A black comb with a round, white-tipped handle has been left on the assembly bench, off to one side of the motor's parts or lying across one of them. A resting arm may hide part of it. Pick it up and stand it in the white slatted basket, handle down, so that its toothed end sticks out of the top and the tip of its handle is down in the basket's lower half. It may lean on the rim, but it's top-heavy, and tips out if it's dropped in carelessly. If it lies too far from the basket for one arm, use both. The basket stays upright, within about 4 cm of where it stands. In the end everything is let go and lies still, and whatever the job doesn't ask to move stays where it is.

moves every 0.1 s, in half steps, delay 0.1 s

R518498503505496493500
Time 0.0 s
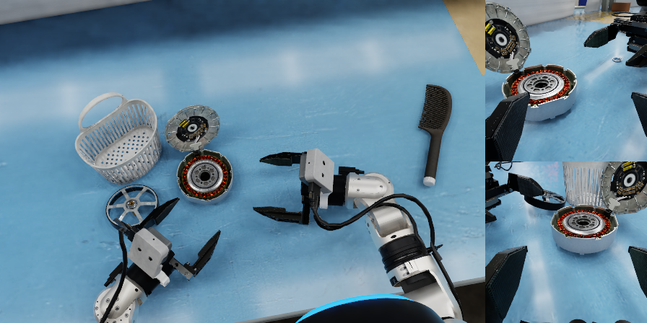C566 R503670316402515515515503599082e562653266 L483667304560507580580500440082e464654224

R535498508509492485500
R557494522519484471500
R570490532525478462500
R581492538531472450500
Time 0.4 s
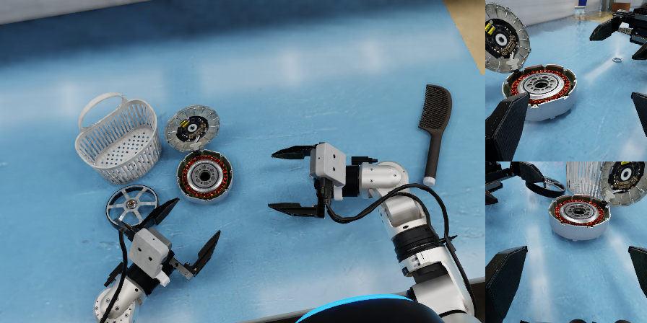C566 R511669319404526509508494599082e565649269 L483667304560507580580500440082e464654224

R585496539532470445500
R587498537534468443500
R588500531534468441500
R587500523532468441500
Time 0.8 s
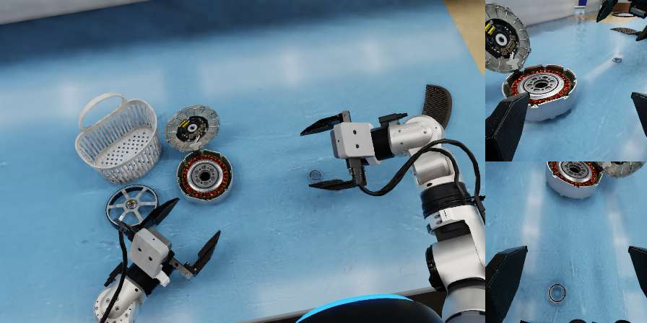C566 R525667326417555501484474595082e569638279 L483667304560507580580500440082e464654224

R586500519532468441500
R585498513534468441468
R586498507537468439468
R585494500537468439482e547464486
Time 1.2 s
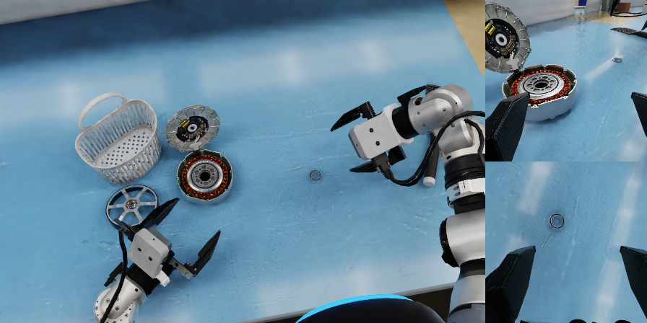C566 R541666330442581501455467583061e571628283 L483667304560507580580500440082e464654224

R582488498538466442500e554464479
R577492487534466443500
R570492484536464445500
R578494481538466444500
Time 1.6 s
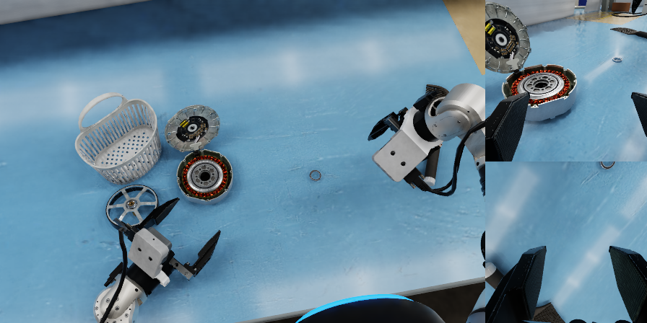C566 R557666328474596511427473563051e580623279 L483667304560507580580500440082e464654224

R580490481540466444500
R573490486537468450500
R566486493534472455500
R552488505528480468500
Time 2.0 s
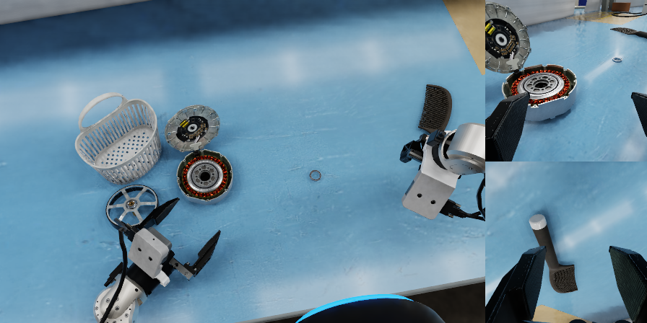C566 R572667323503596527409491542051e589620270 L483667304560507580580500440082e464654224

R542488513522488477500
R526488517516496489500
R518486513511502494500
R512486512508504499500
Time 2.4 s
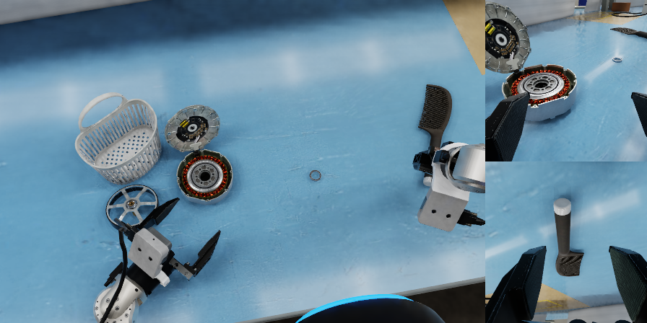C566 R577667323511592536405499532051e592618266 L483667304560507580580500440082e464654224

R512486510506504499500
R513488508504504499500
R513488508504506499500
R513488508504506499500
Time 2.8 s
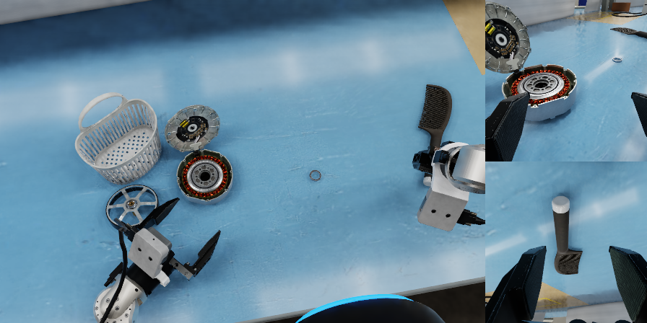C566 R576667323511592537405499531051e592618266 L483667304560507580580500440082e464654224

R512488510506506499500
R512488510506504499500
R512488510506504499500
R513488508504504499500
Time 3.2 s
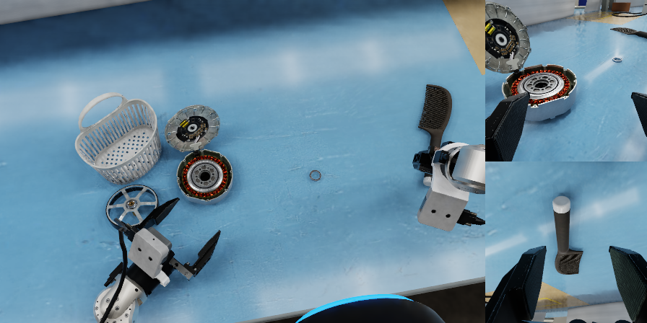C566 R577667323511592537405499532051e592618266 L483667304560507580580500440082e464654224

R513488508504504499500
R513488508504506501500
R513488508504506499500
R513488508504506499500
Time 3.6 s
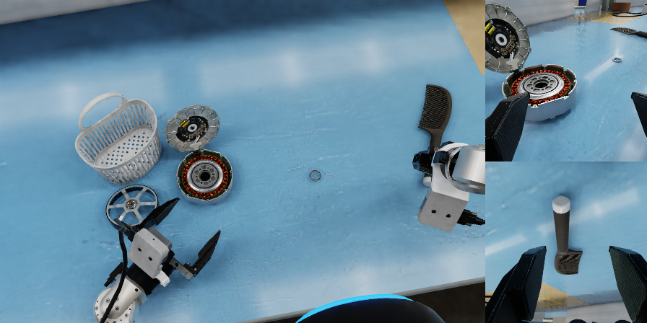C566 R577667323511592537405499531051e592618266 L483667304560507580580500440082e464654224

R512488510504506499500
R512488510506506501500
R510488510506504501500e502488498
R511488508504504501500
